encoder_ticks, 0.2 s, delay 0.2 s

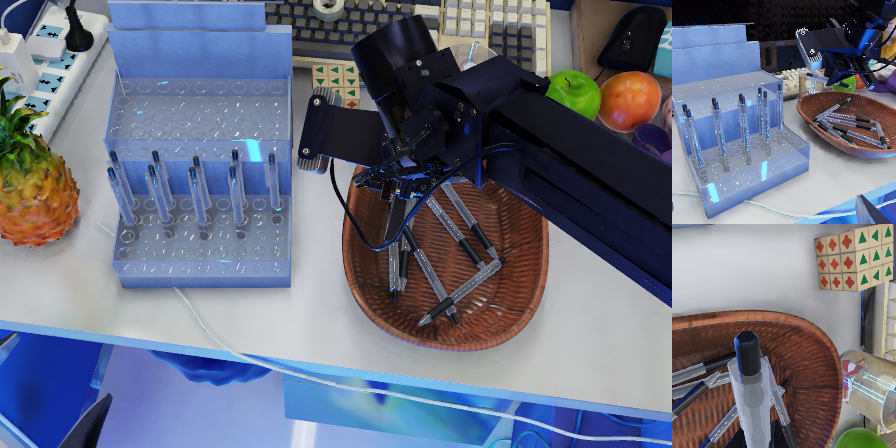R joints 29 112 95 -41 14 -54, 460 -103 137, 54 3 -84, 83 -22 52, 9. L joints -19 3 1 2 15 2, 216 185 185, 83 -55 -2, -55 -83 -1, 88. Camera -3 -1 724, 55 -5 -83, -4 -100 4
2378,3319,3129,1583,2209,1438,9,1834,2084,2060,2074,2222,2067,88

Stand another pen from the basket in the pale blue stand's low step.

2464,3260,3009,1749,2282,1667,0,1834,2084,2060,2074,2222,2067,88
